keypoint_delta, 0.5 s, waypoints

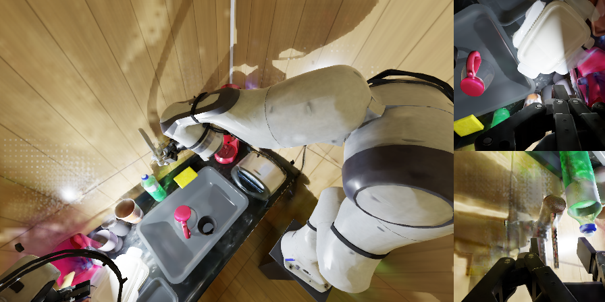R -255 550 403, -72 70 -1, 1 0 -100, 46. L -350 516 -25, -7 98 20, -94 0 -35, 0. Camera 921, 0 79 61, 100 0 0

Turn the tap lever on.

R497501501501501497500500506 L500500500496500499504500502
